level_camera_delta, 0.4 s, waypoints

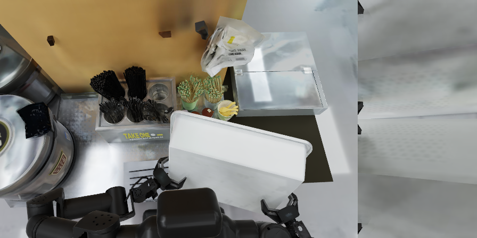R 371 1051 101, -35 18 92, -94 -7 -35, 107. L -11 1050 210, 78 19 60, -62 8 78, 107. Camera 1297, -1 93 38, 100 2 0

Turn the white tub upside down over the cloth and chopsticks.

R469484494494495503499 L490482484493504499500
